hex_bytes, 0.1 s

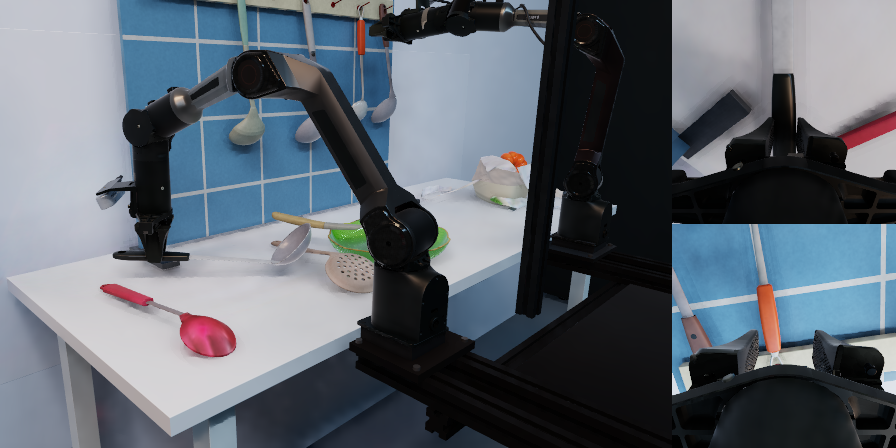R 107 -90 1378, -72 12 68, -69 -15 -71, 46. L -310 306 904, -5 100 6, 12 6 -99, 23. Camera 358, 0 27 96, 100 -1 0

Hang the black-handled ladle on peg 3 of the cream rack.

81B8327D27EA83687688D8227D977E8427F87F3FE7
